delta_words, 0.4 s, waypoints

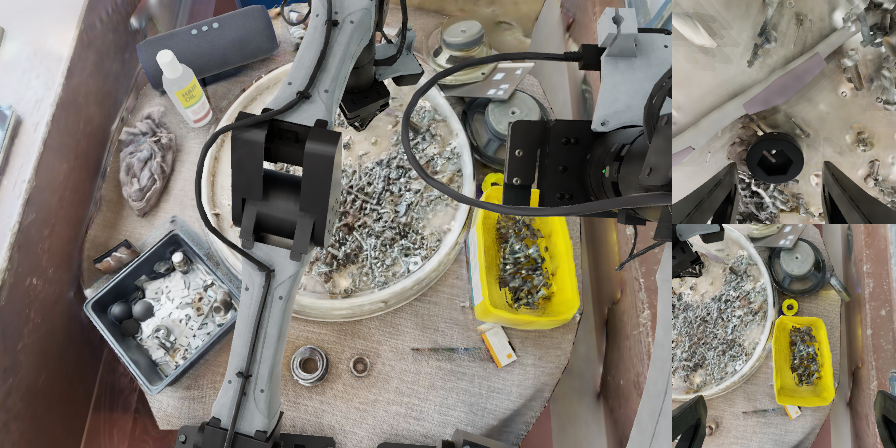R 188 401 199, 4 88 47, 100 -1 -7, 98. L 1 675 440, 0 100 2, 44 2 -90, 51. Camera 718, -4 93 35, 100 4 0

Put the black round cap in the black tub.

R right 0 tipaway 0 L right 2 down 8 away 2 tipaway 0 open 1
